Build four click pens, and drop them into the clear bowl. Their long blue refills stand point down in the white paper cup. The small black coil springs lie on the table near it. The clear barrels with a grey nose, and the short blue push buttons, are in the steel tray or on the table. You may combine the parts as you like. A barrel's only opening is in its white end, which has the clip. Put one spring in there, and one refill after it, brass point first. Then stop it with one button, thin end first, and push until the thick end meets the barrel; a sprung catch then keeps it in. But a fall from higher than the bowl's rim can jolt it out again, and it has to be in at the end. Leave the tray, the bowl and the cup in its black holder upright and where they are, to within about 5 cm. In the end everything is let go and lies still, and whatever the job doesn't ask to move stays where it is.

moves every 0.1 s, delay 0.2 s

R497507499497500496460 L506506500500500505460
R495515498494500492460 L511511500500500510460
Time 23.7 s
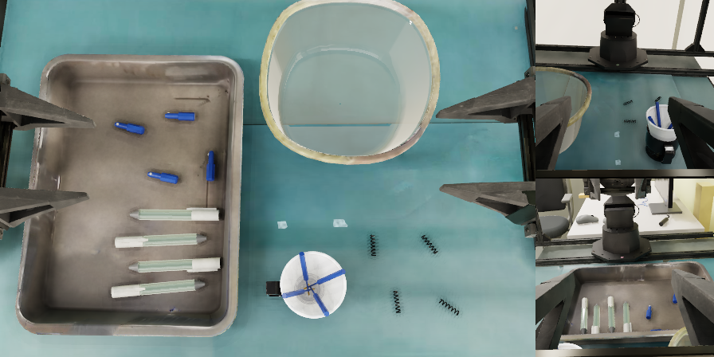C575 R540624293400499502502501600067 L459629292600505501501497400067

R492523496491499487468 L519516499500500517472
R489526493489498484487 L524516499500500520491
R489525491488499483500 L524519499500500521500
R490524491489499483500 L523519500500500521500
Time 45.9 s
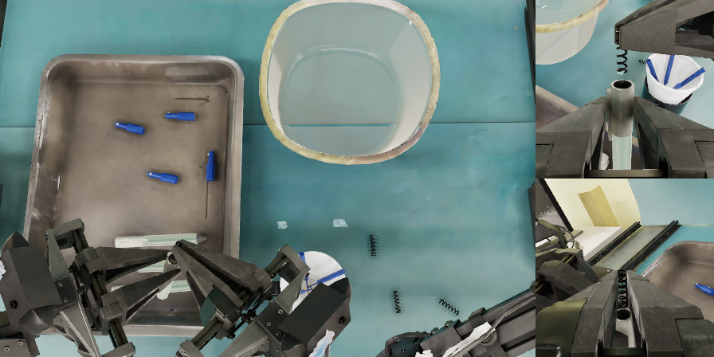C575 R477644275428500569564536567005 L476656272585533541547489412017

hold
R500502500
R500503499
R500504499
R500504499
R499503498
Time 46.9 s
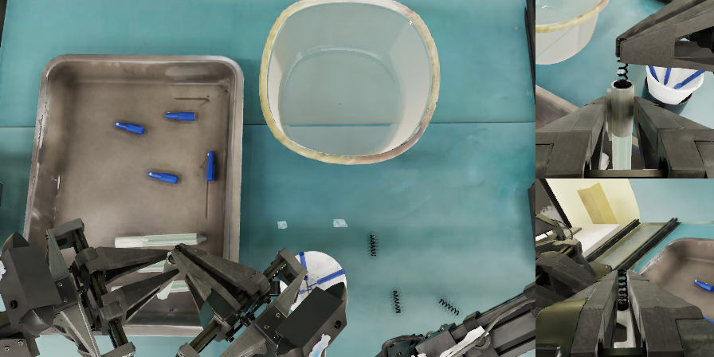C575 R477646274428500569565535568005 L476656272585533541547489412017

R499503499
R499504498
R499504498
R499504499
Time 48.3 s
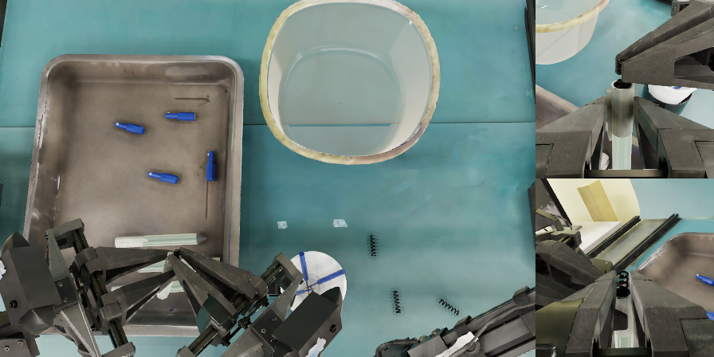C575 R476649273428500569565536567020 L476656272585533541547489412017

R501500501
R501500501
R500500500
R507497496
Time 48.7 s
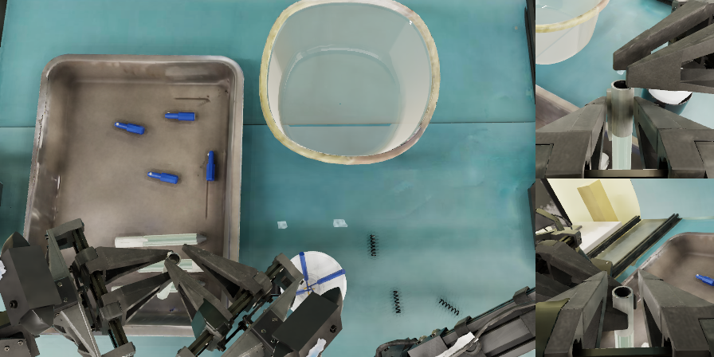C575 R476649273428500569565536567021 L476656272585533541547489412017

R513495492498501500500
R519495489490502500500
R523494490483503500500
R520496495479505500500
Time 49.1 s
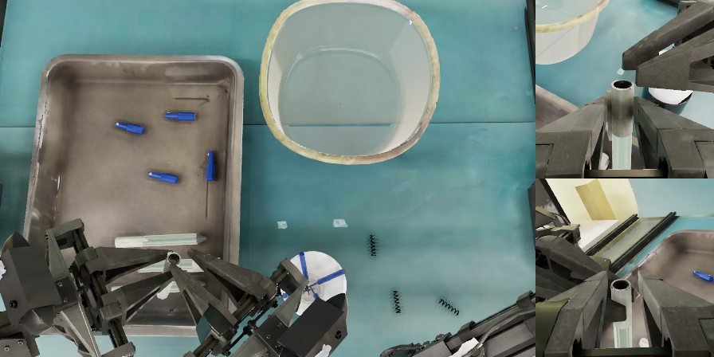C575 R480649270429505570566539564021 L476656272585533541547489412017

R515500498478506500500
R512502501478507500500
R510500500477507501500
R509498499477508502500
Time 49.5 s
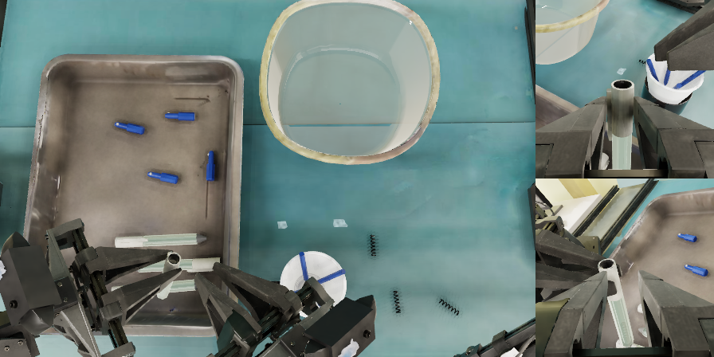C575 R486651269435524572571552547021 L476656272585533541547489412017

R509498498477509503500
R509499499478510502500
R508499499479510502500
R508499500479511502500
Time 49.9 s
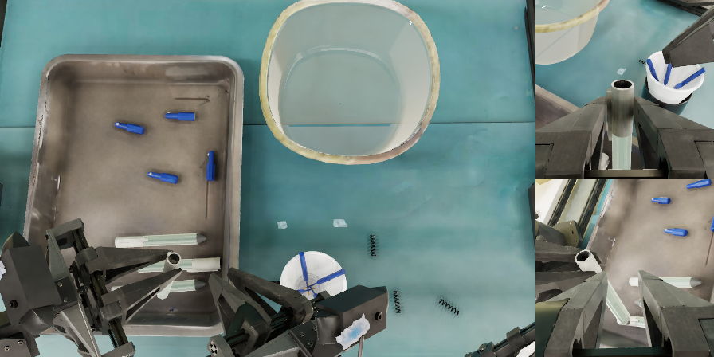C575 R489653268442540571574562526021 L476656272585533541547489412017

R507499502479512501500
R508499504479513501500
R508498504480514501500
R508498504481515500500
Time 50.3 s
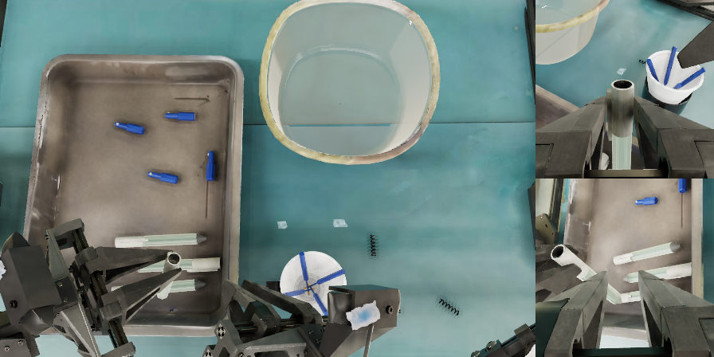C575 R493656267452558566576565498021 L476656272585533541547489412017

R508499503481515500500
R508499504481516499500
R508499503481516499500
R508499503482516498500
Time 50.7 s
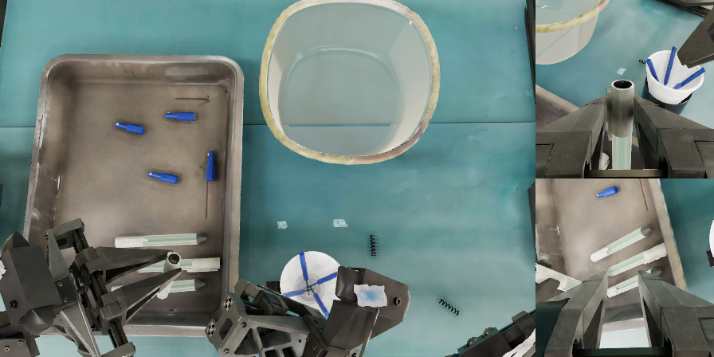C575 R496658266464571560575560474021 L476656272585533541547489412017

R508499502483517498500
R508500502483517497500
R507502501484517496500
R506504502484517494500
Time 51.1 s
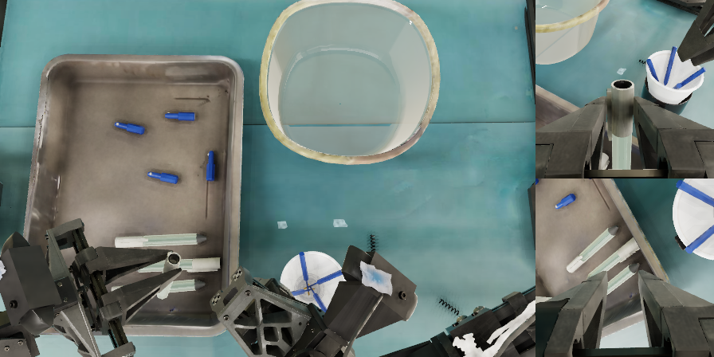C575 R500659266480585549569548445021 L476656272585533541547489412017

R505507502485517493500
R505510502485518492500
R504511502486518492500
R503511502486517491500
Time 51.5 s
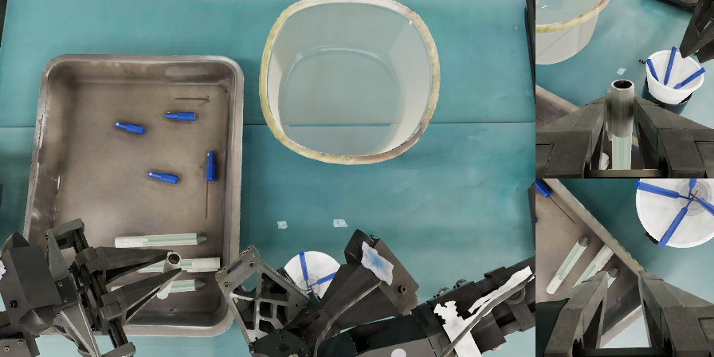C575 R502661265494593537560533428021 L476656272585533541547489412017

R503512502487517490500
R501508502491512493500
R500507502492510494500
R500507501492510494500
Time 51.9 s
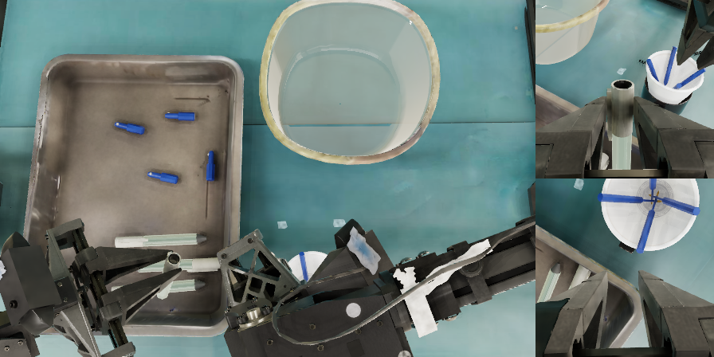C575 R504665265510597523548516414021 L476656272585533541547489412017

R500508501492511493500
R499508503492512492500
R499508502491511492500
R499505502494508495500
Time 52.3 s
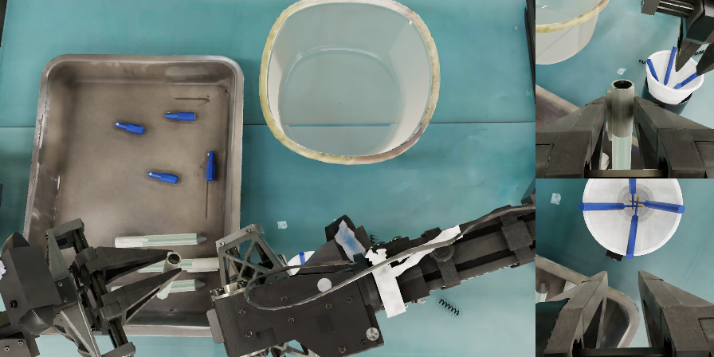C575 R505668265521597513539504408021 L476656272585533541547489412016

R499502502497505498500
R499500501
hold
R498499502
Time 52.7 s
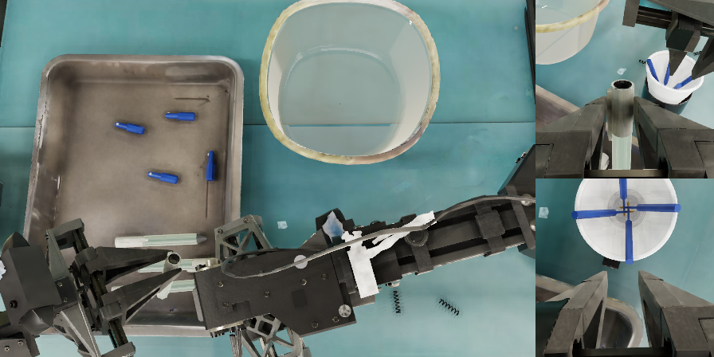C575 R505669265524596510534501406021 L476656272585533541547489412016

R498499501
R499500502
R499501502
R499500502
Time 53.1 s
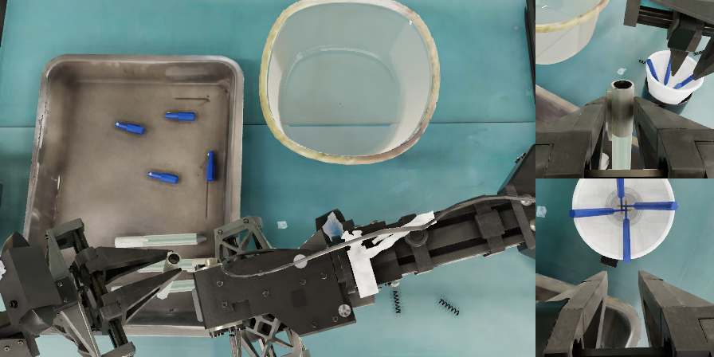C575 R504668265524597509534500406021 L476656272585533541547489412016

hold
hold
hold
hold
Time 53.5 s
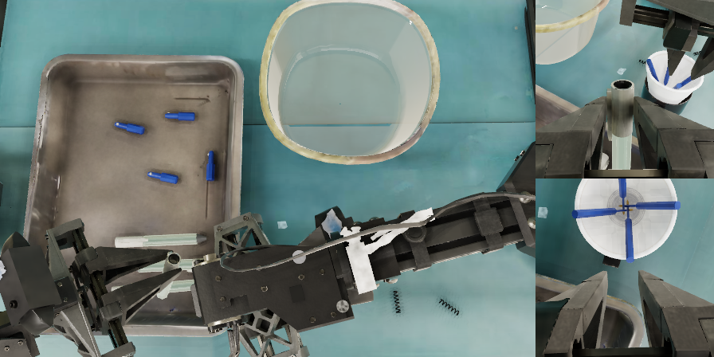C575 R504669265524597508533500406021 L476656272585533541547489412016

R503506500500498500500
R507511500
R509515500500497500500
R510512500500497500500
R508507499500497501500
R505505499
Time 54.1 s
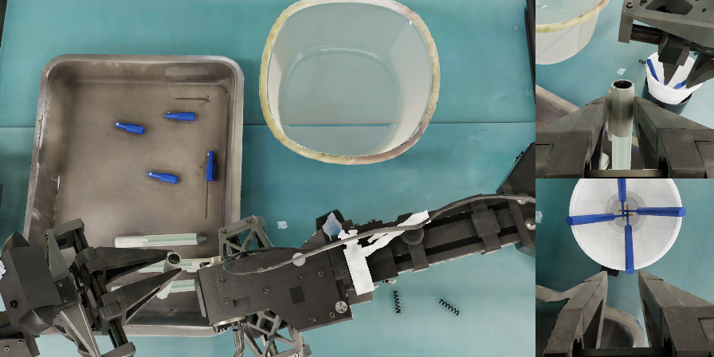C575 R506675266525596509534500406021 L476656272585533541547489412016

R504503499
R504503499
R504500499
R505500498
